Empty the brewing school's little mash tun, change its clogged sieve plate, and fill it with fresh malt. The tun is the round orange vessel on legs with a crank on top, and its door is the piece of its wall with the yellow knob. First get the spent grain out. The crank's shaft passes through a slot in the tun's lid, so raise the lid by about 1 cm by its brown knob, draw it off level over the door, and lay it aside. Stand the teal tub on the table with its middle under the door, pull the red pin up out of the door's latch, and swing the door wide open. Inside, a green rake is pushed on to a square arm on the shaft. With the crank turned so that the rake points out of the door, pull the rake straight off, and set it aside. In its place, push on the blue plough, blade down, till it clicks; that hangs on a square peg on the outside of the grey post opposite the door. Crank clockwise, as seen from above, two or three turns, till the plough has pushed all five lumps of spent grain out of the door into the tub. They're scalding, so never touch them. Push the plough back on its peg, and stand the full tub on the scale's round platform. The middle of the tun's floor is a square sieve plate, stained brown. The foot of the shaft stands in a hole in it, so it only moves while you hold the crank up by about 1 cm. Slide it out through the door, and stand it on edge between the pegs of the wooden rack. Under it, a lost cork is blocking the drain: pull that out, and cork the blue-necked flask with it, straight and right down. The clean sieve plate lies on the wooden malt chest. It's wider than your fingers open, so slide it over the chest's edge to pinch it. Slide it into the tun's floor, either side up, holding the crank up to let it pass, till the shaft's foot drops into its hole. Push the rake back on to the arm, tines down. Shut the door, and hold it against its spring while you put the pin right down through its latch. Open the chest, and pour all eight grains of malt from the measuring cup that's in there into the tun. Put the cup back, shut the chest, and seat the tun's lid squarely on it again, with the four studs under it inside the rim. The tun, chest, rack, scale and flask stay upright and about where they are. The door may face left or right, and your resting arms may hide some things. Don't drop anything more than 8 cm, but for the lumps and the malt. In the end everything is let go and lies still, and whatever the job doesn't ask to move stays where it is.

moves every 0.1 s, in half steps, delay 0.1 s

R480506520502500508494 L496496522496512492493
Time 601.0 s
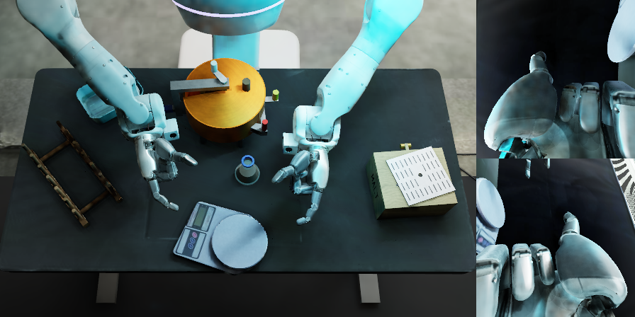C565 R470767356589499455537447576094e387721449 L525770346420492440547553430096e588724451

R457512539504500514494 L489490542490524482493
R429518560508502522488 L487484566487534472488
R412524580509502528491 L482480586483544464491
R402524584509502530487 L484478592481548462488e549456531
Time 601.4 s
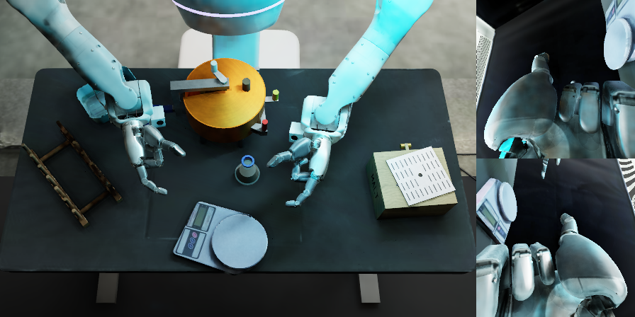C565 R457771369588515456546450574079e378714458 L520767360407506464536536414080e595718454

R402524584509502532490 L482476594481550462491e545456533
R402524586509502532486 L482478594481550460487
R402524586509504530489 L480478594481550460490
R402524586509504530486 L480476596481548460487
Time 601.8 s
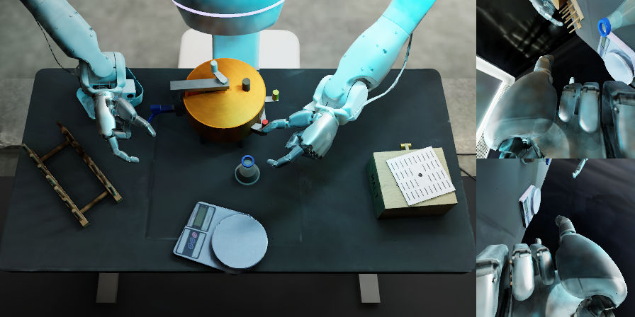C565 R436776389581539457558457570057e368704476 L514762382406533499506515401060e603707459

R404524588509504532490 L480476596479548458491
R404524588511504530487 L478478596479548458489
R402526588511504530490 L478478596479548458492
R404526588511504530491 L478482590481544460500
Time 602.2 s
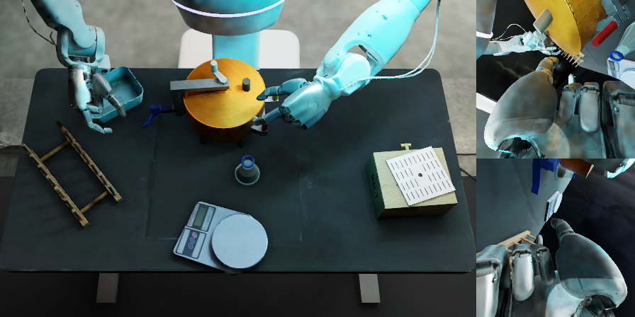C565 R415782408568561459568468566035e365694494 L508757404427564524471503404041e608697464

R404526588511504530494 L478486586481542462500
R406530580511504528500 L483492564487532472500
R408534572511504526500 L489496544490520482500
R431530553508502520500 L494498522494510492500
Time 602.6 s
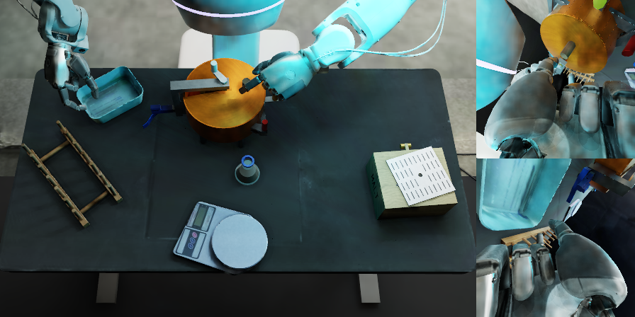C565 R394788426552577464576478562029e366687506 L504755420450581532449502414041e609692465

R451522533504502514500 L498500504
R476510515502502506500
R496502504e498494492
Re498496490
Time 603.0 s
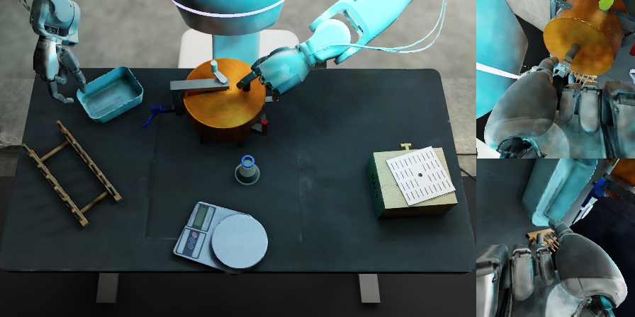C565 R388791430547581465578481560029e367685507 L504755420451581532448502415041e609692465

hold
hold
hold
hold
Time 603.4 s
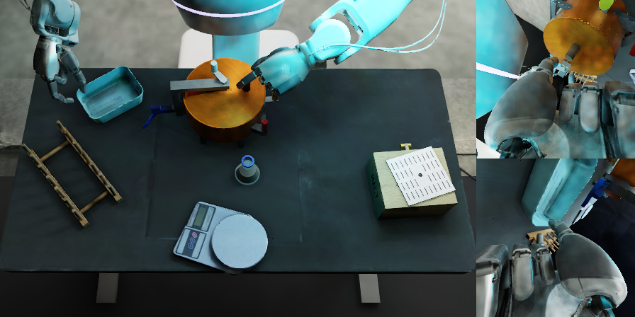C565 R388791430547581465578481560029e367685506 L504755420451581532448502415041e608692465

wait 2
R500516498 L496520502
R500532496 L492540506
R502534496 L488544508
R502532498 L488542508
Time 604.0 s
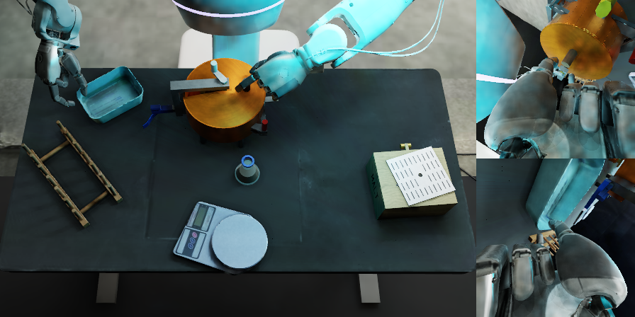C565 R388797430547581465578481560029e366687503 L502762421451581531448502415041e607694463

R500518498500498500472 L494524506502502498460
R500502500500498500472 L500504502502502498460
R502500500 L500498500500500500486
L500500500500500500486
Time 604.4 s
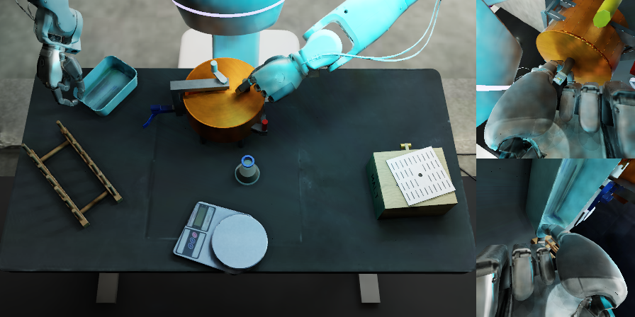C565 R388799430547581465577481561000e365689501 L502765421452581532448503415016e606695461

L500500500500500500486
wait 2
R504474494502498510500 L500488500
R508450486504496518500 L498478500
R525440455502488512500 L526484503
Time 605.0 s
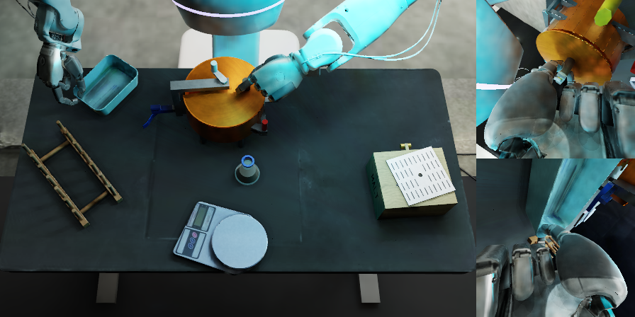C565 R389793428542584467577486562000e366688502 L502763422452581532448503415016e608694463

R544436425500478504500 L556496505
R550434415500476500500 L574500506
R554436415500476500500 L584500506
R558440411500476500500 L588500506
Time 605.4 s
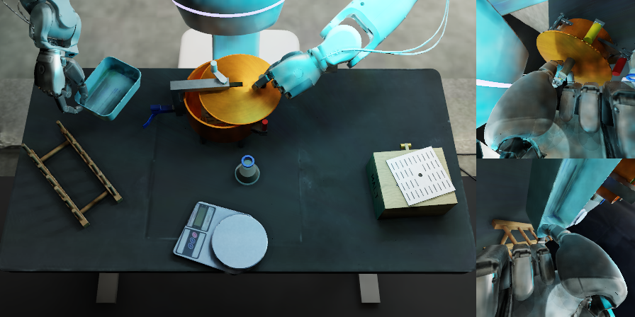C565 R400779410546585475565487575000e366688501 L517762423452581532447503415016e612693474

R560446409500478500500 L588500506
R564460407498478500500 L580500504
R570474405498478498500 L572500504
R576490406500480498500 L553490471500478502490
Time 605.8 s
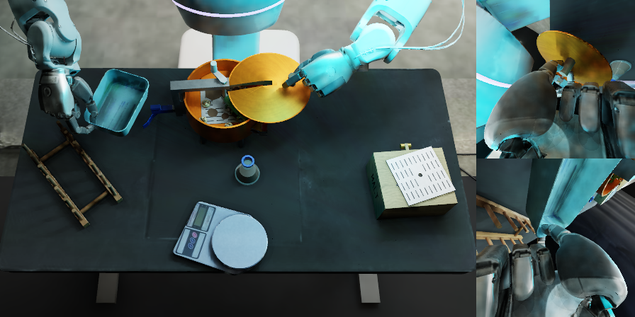C565 R413770390549585483552487585000e366696488 L534762424452581532447503415016e615692485

R580502406500480500500 L537478439500458502490
R584508412500480500500 L544484409500442500490
R588512416500480500500 L552494389500430500490
R594516422500478500500 L548520385498426500490
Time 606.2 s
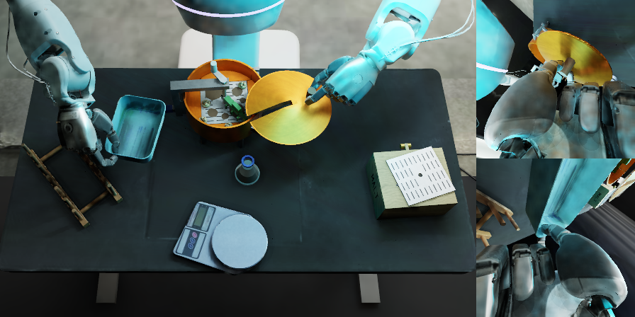C565 R430772370551585490539487591000e372705466 L544759405442581509488503401016e615692487

R600518426500476498500 L542544387500426498490
R602520430500476498500 L526570395502428500490
R603520436500476500500 L514588400500432500490
R605518444500478500500 L504598412500436500490
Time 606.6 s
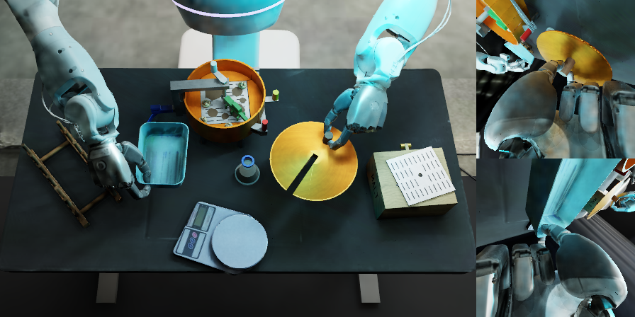C565 R451777354552585499523487596000e385712447 L553774380447581476544502410016e611696473

R607518450500480498500 L498602416500440500490
R583514466500484498500 L495584436502454500490
R560508479500490500500 L493564456502466500490
R528504491 L496542478500484500490
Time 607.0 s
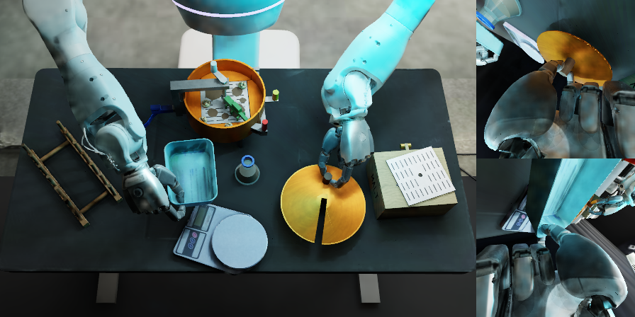C565 R469780346552585505512487598000e399715435 L554792365460582459574502433016e601705455

R510500500 L494528496
L500524498
L500522500
L500510500
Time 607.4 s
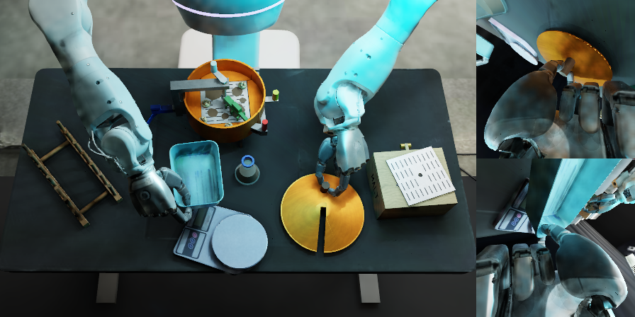C565 R470780346552585506511487598000e401716434 L554798365460582458575502433016e597709452

hold
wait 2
L498500498500498502524
L498500498500498502524
L504480504500500500517
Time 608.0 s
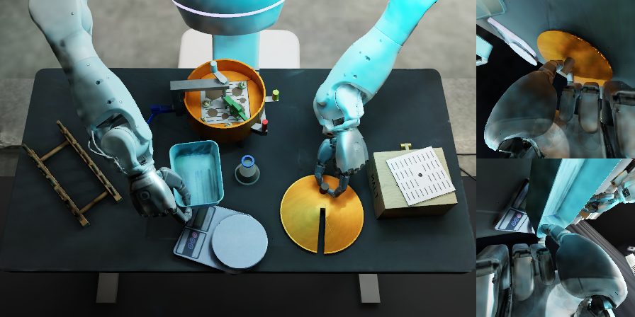C565 R470780346552585506511487598000e401716434 L553798365460581458575503434033e598709453

L508460508
L510452508
L510452508
L482460498500508502500
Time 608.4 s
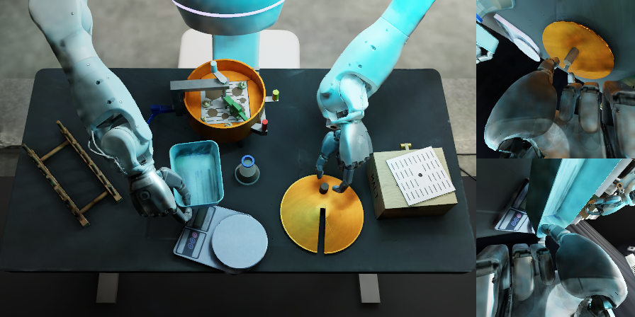C565 R470780346552585506511487598000e401716434 L555788366460581458575503434036e600705454

L452470485500516506500
L418468476502524506500e479482466
L399466470504528504500e465478451
L389462464502528504495
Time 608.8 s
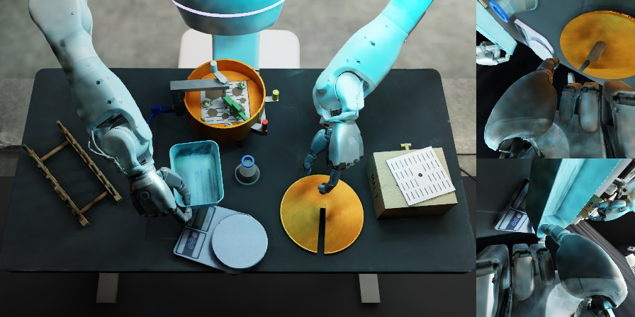C565 R470780346552585506511487598000e402716434 L539781362451581467562506422036e597701449

L385466466504526502495
L383466467504526502500
L385468468504528502500
L383470467506528502500e427482446
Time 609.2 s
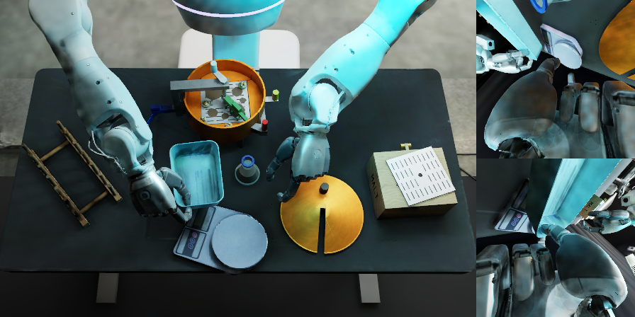C565 R470780346552585506511487598000e402716434 L514775354444581481545510411034e585699439

L381472467506526502500e417482446
L387480470504526500496
L391490472504526502500
L416500480504520502500
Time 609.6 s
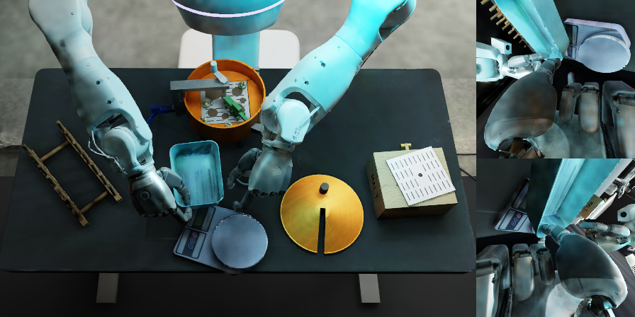C565 R470780346552585506511487598000e402716434 L490770347441581495526513404029e570698430

L442506489504514500500
L472504493
L490500500
hold
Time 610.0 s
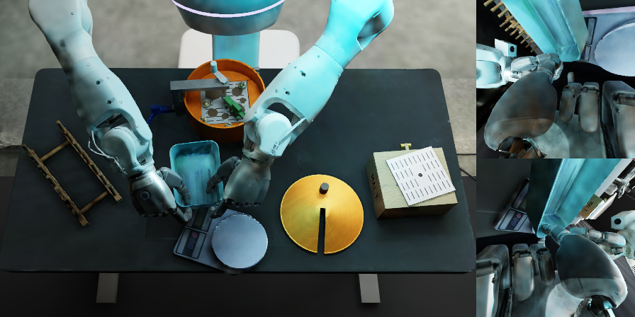C565 R470780346552585506511487598000e402716434 L483771346441581500520515403029e561701427

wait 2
L498518502500498504500
L498536504
L500540506500498502500
L500538502500500504500
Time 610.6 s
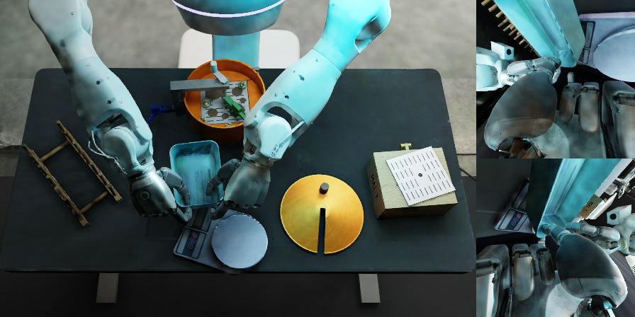C565 R470780346552585506511487598000e402716434 L482777346440580499521515403029e561703427

L500522500500500502472
L500504502500500500472
hold
hold
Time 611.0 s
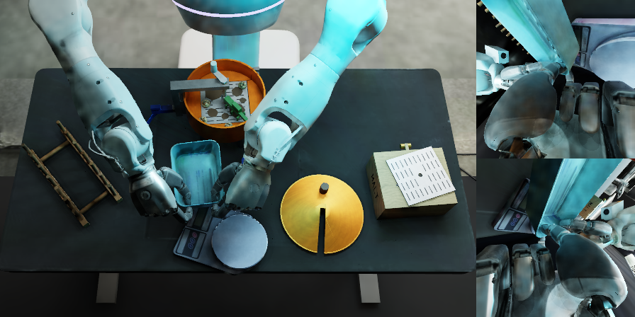C565 R470780346552585506511486598000e402716434 L483780346439579499521515404001e560706428

hold
hold
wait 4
R496502498498500500526 L496500502
R496502498498500500526 L496500504500502498500
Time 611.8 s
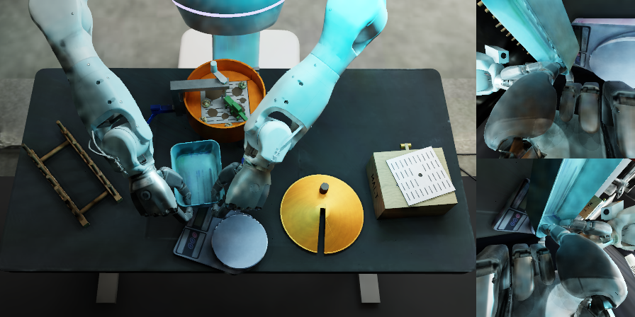C565 R470780346552585506511487599009e401715434 L483780346439579499521515403001e560706428

R500466498500500500515 L498500504
R500432498
R497438530498490498500
R497456562498482494500
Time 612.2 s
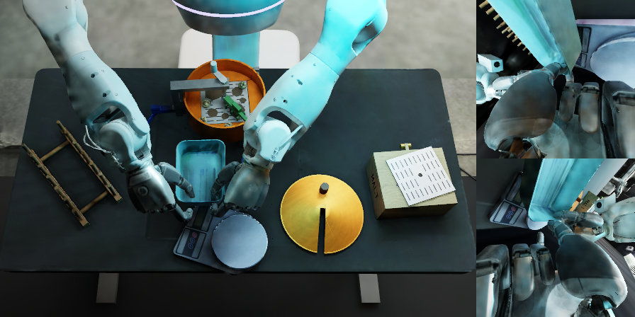C565 R470770349553585507507487599024e396712436 L482780347439579500520515403000e561705428

R498462592500474492500 L514474500
R506460614500466490500 L526448501500500502500
R507462618500464490506 L568446497
R509464620500462490506 L602454500498502500500
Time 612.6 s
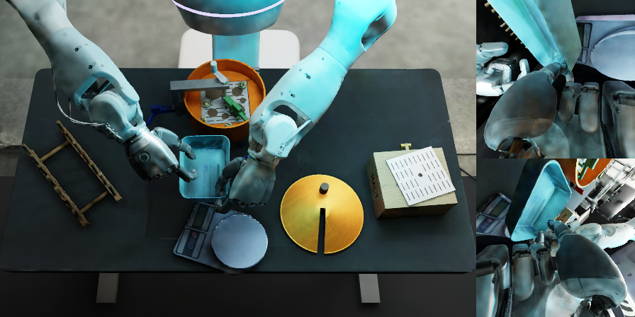C565 R472761372556581520482488598026e385707445 L489771347439579500520516403000e568700429

R511466622500462490500 L620470501
R511468622500464490500 L624484503
R513470622500464488500 L626494507500502500500
R515470622500464488500 L624498511
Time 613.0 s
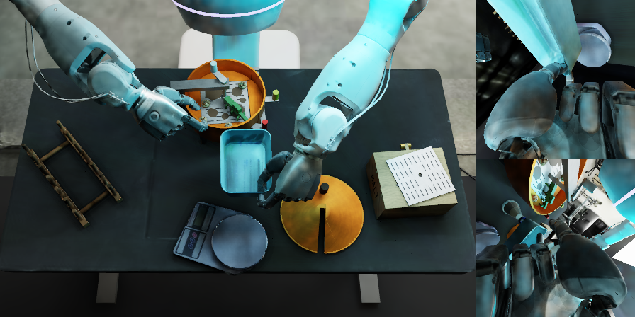C565 R476753399554576537454490588029e377704454 L516767348439579500518514403000e584695437

R515476616502466490500 L624502521
R518482612502466492500 L621504529500502500500
R516492586500474494500 L615512542
R513500556500484494500 L609518556
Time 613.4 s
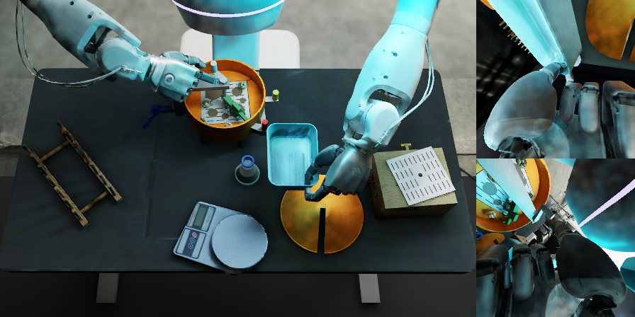C565 R480749422548572550434493574029e374703459 L542768354439579501517514402000e596693448

R505502528500494496500 L586524580502502500500
R500502506 L564530597
L538534605
L518536610500502500500
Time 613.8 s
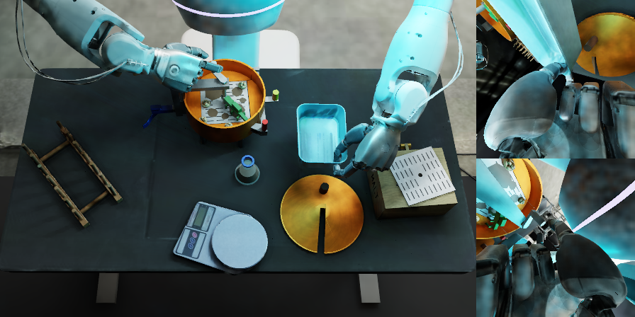C565 R481749426548571551431494573029e373703460 L555775375439579503515515402000e607693462

L508538604
L502540598
L500548586498500500500
L500554574
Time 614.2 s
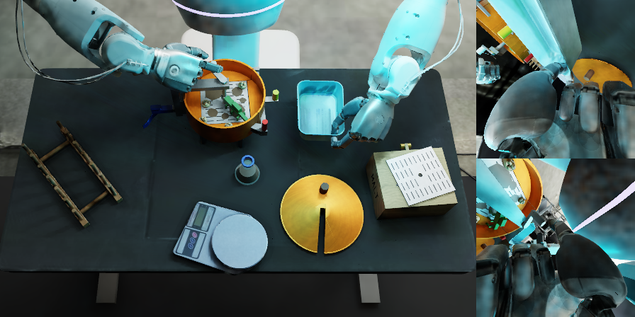C565 R481750426548571551432494573029e373703460 L556784396439579502514514402000e612694474

L497548556
L495542538
L496522520
L500506506
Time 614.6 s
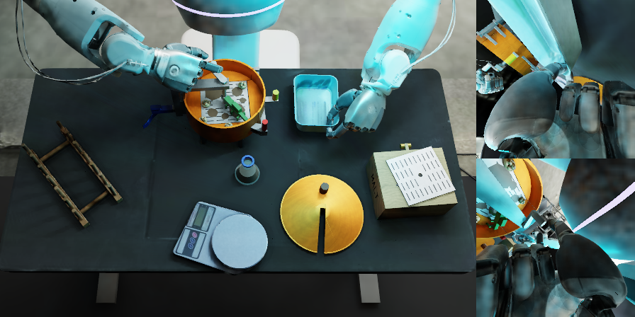C565 R481750426548571551432494573029e373703460 L555793405439579503514514402000e612696475

hold
hold
L478508498498494498500
L454518495500490498500
L440522497504488500500
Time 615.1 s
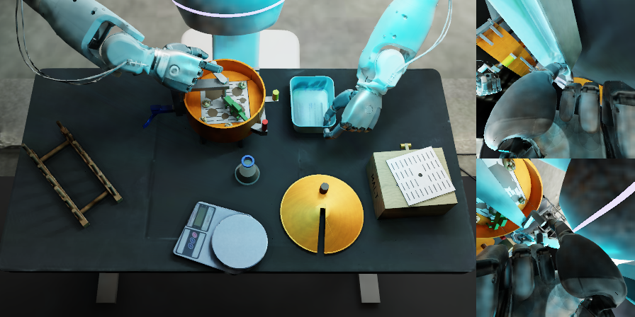C565 R481750426548571551432494573029e373703460 L551795404440580500518514403000e611697473

L436524495504486500500
L434514497502494500500
L434502497
L434500495
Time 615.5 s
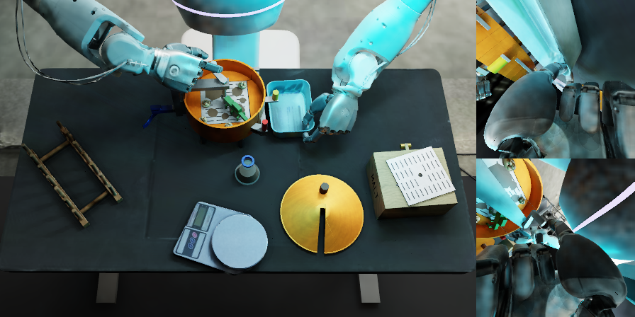C565 R481750426548571551432494573029e373703460 L537798403440580497524515404000e607701464

L434500497
L438500497
L444500497
L468500499
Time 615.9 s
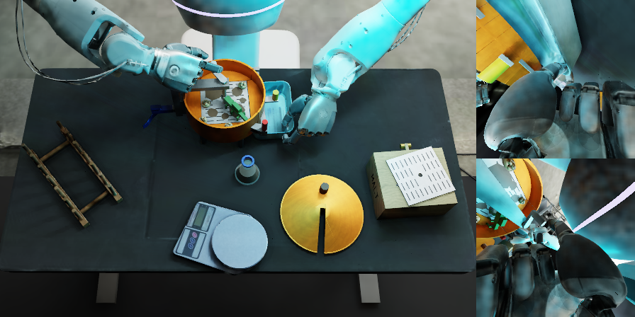C565 R481750426548571551432494573029e373703460 L524798402440580497524515404000e603703457

L492500500
hold
hold
L500500500500500500526
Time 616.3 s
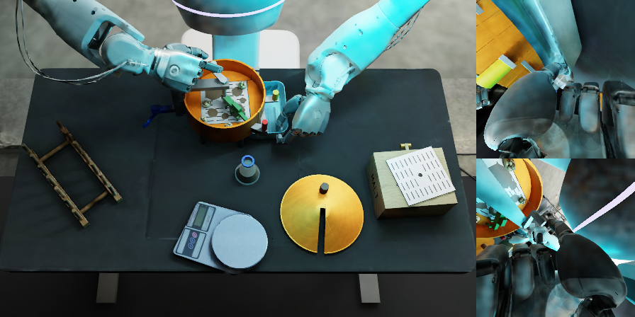C565 R481750426548571551432494573029e373703460 L523798402440580498524515404000e602703456

L500500500500500500526
L500468500500500500515
L500436500
L502416488494526496500
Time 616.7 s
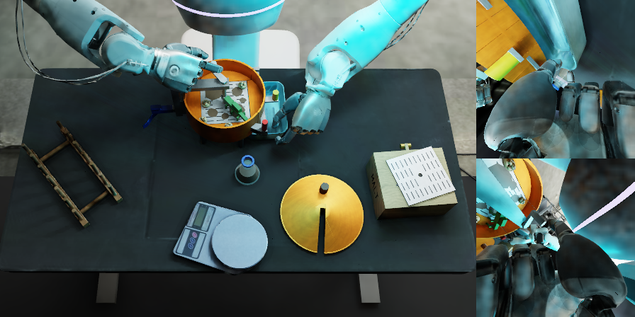C565 R481750426548571551432494573029e373703460 L523791402440580498524515404023e604699458

L502408478488554492500
L486412478484560492500
L474420479484562490500
L468446489488550492505
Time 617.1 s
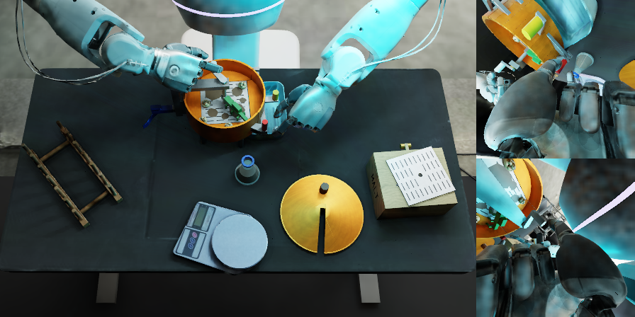C565 R481750426548571551432494573029e373703460 L519772399449584516479505402023e605691459

L466470497490538496505
L478506504496520498500
L490536504
L492542504
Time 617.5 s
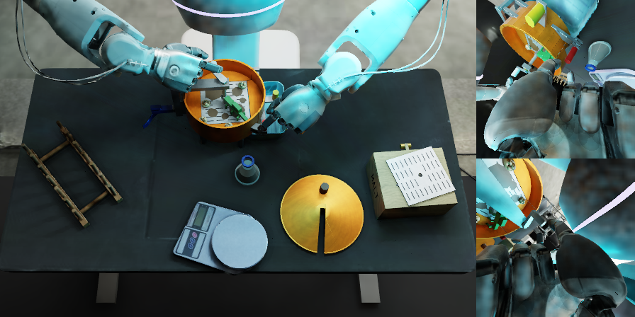C565 R481750426548571551432494573029e373703460 L514772399453586520464502407027e602689454

L492540504
L496522502500500500471
L500506500500500500471
L500500500500500500490
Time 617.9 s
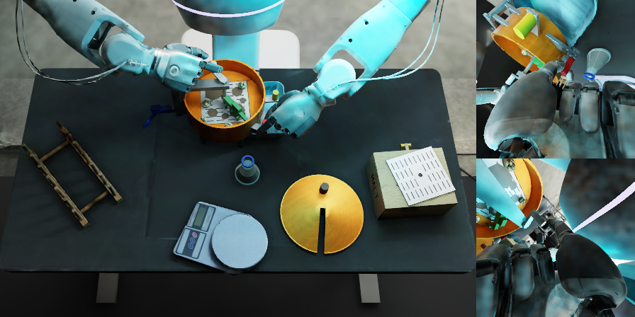C565 R481750426548571551432494573029e373703460 L513777399453586521464502407012e601691452

L500500500500500498490
L502500498500500498490
hold
hold
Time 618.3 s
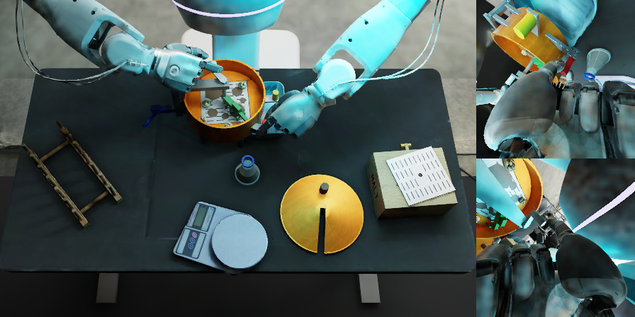C565 R481750426548571551432494573029e373703460 L513777399453586521463503407012e601691452

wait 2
L500486500
L500472498
L500468500
L500470500
L498484500
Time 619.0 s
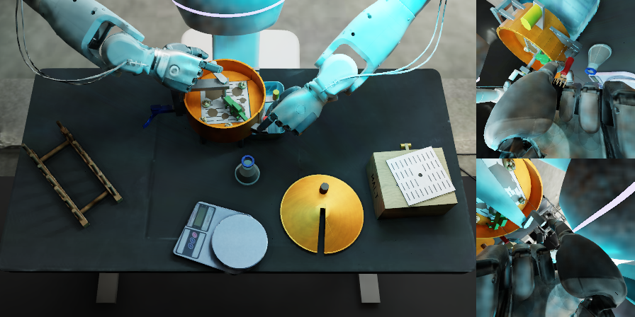C565 R481750426548571551432494573029e373703460 L514771399454586520464503407012e602689454

L498496502
hold
hold
hold
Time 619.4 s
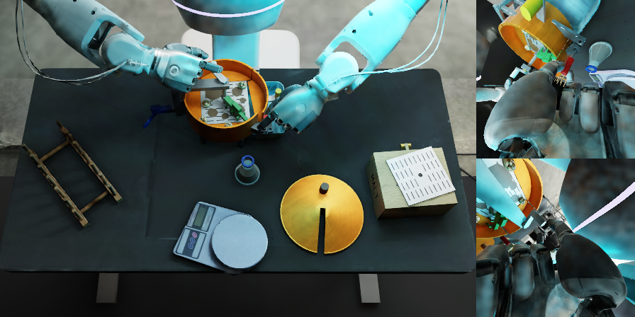C565 R481750426548571551432494573029e373703460 L513770399454586520464502407012e602689454

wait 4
L500512500
L500526500
L500530500
L500530500
